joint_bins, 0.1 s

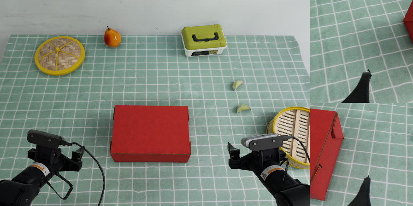R joints 15 36 -32 -6 41 9, 212 -257 202, 74 14 -65, 17 -99 -1, 75. L joints -13 39 -31 -2 40 2, 214 245 182, 69 -18 -70, -26 -97 0, 73. Camera 0 -3 851, 47 0 -88, 0 -100 0

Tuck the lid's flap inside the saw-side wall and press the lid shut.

125 127 129 130 127 125 204 129 126 128 129 128 126 205
